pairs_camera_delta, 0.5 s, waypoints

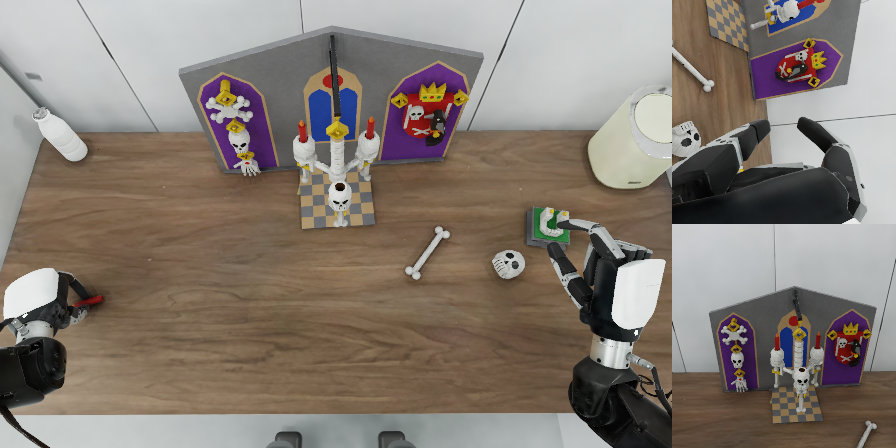R 321 17 649, -42 -61 67, 10 -77 -63, 26, tips -9 131 178, -6 178 172, -12 129 110, -34 125 105, -51 127 109. L -478 150 856, 25 33 91, -27 -88 39, 8, tips 50 142 167, 46 172 161, 41 131 105, 62 128 97, 78 128 96. Camera 849, 0 -41 -91

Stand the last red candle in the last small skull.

R: position x=+0 y=+0 z=+0 rotation rx=+0.0 ry=+0.0 rz=+0.2 grip=+6 thumb thumb_x=+0 thumb_y=+2 thumb_z=+0 index index_x=+0 index_y=-1 index_z=+0 middle middle_x=+0 middle_y=+0 middle_z=+0 | L: position x=+10 y=-23 z=-28 rotation rx=-0.6 ry=-0.1 rz=-0.4 grip=-8 thumb thumb_x=+0 thumb_y=+0 thumb_z=+0
